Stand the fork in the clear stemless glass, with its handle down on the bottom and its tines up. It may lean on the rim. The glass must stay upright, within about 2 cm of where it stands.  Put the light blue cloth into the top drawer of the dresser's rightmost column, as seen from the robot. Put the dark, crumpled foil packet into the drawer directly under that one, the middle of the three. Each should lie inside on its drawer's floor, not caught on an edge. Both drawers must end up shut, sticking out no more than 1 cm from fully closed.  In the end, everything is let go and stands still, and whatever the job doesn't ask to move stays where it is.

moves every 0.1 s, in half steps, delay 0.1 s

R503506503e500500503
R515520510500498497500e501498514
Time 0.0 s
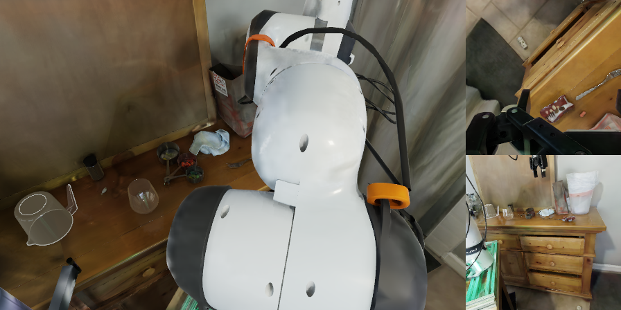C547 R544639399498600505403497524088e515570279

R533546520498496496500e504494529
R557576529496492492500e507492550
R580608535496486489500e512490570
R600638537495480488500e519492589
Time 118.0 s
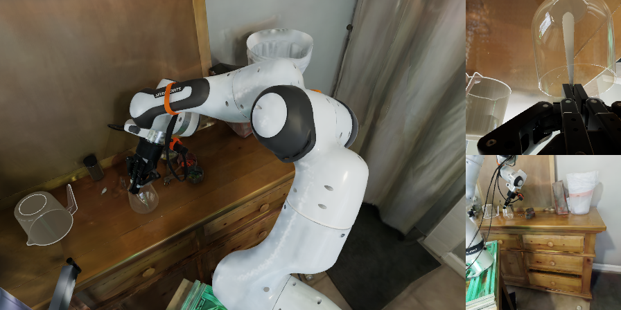C547 R425693387460577450579500438008e534591348

R503496500
R501496498
R500496497
R500496497
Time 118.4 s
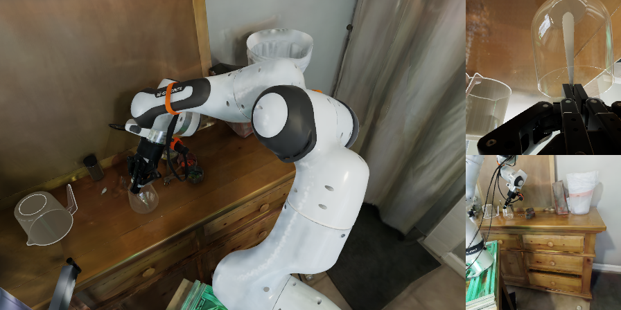C547 R426693387460577450578501438008e534591348

R500496497
hold
hold
hold
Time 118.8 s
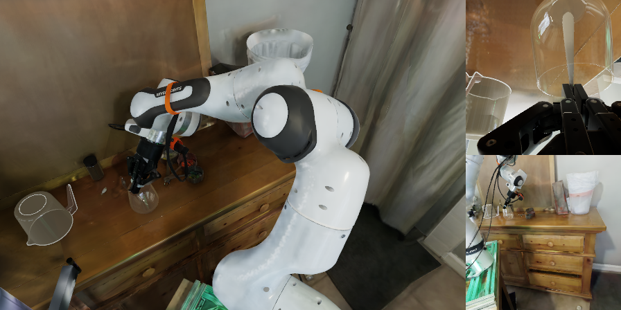C547 R426692387460577450578501438008e534590348

hold
hold
hold
R500500500500500500517
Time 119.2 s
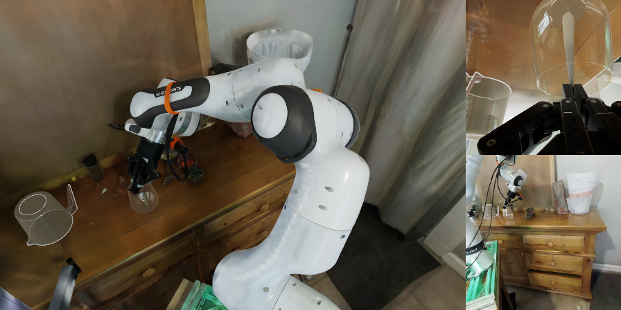C547 R426692387460577450578500438008e534590347

R500500500500500500517
R500500500500500500516
R500500500500500500507
hold
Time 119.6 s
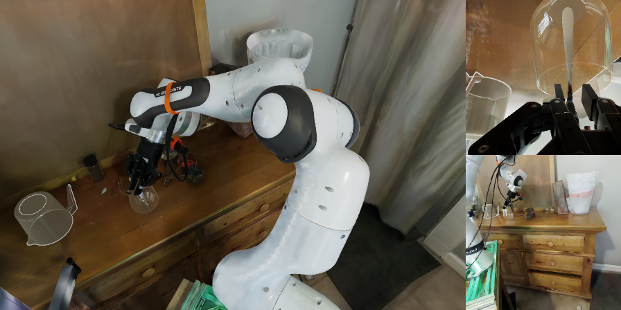C547 R426692387460577450578500438025e534590347

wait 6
R506486508
R514470517
R521452528498498499535
R527436533498498499535
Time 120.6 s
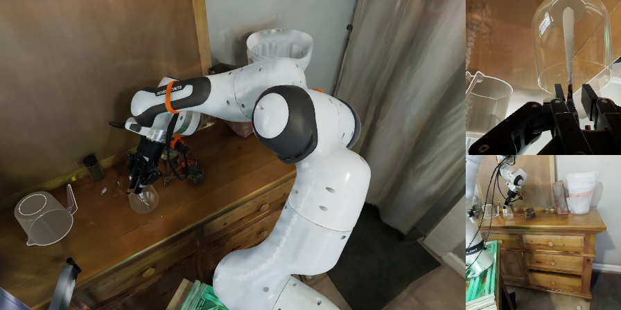C547 R426691388459577451578501437026e534590347

R533412538498498499532
R538396542498498499523
R542384546497498497514
R544380550
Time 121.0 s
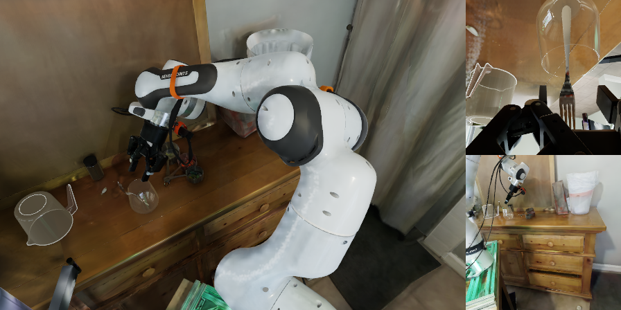C547 R430679394459577451578502437058e536588344

R533412535
R522446521
R512476507
R510490501494500498500
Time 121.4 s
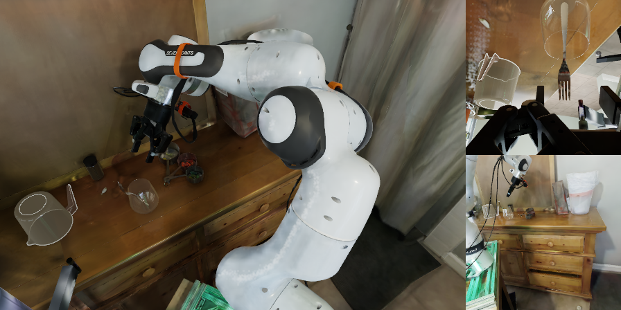C547 R434668399460578452578502438060e536586341

R507492501494500498500
R507492504
R505494507
R502498507
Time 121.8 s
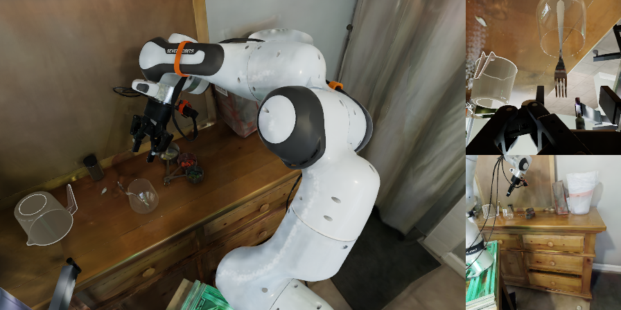C547 R435666398461577450579501439060e536586341

R499502504
R496504502
R496504499
R496502499
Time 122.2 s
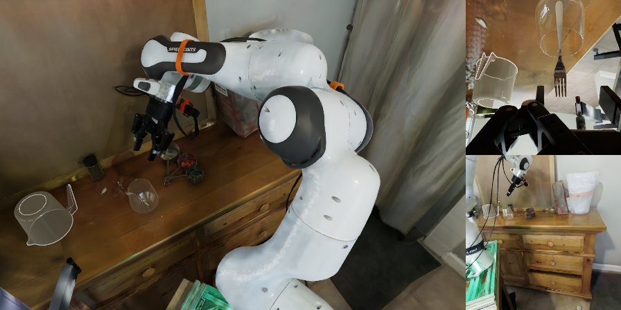C547 R436666399460577450578500438060e536586342

hold
hold
hold
hold
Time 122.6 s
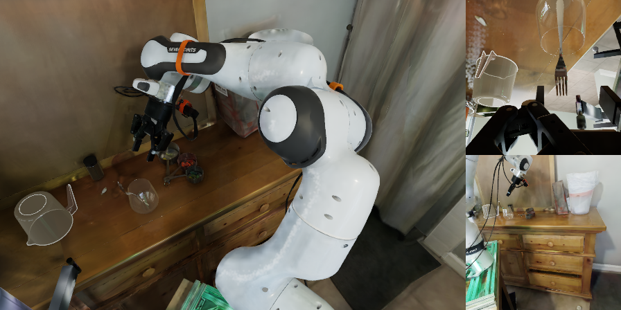C547 R435666399460576449578500438060e536587342

R503502503
R503502503
R502502501
hold
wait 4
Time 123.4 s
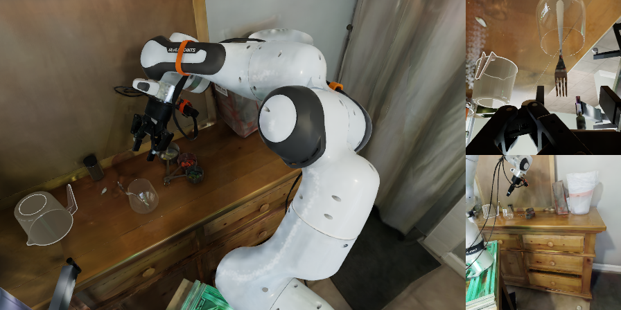C547 R435666399460577450579500438060e536587342

hold
hold
hold
hold
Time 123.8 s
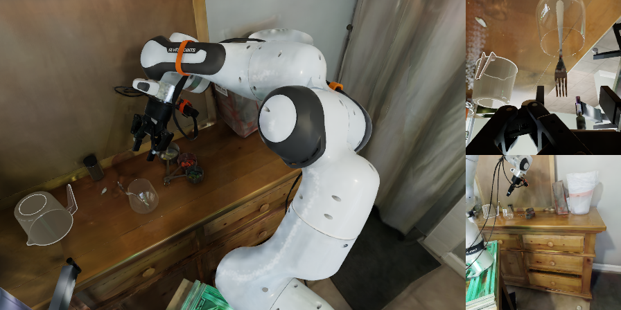C547 R435666399460577450579500438060e536587342

done
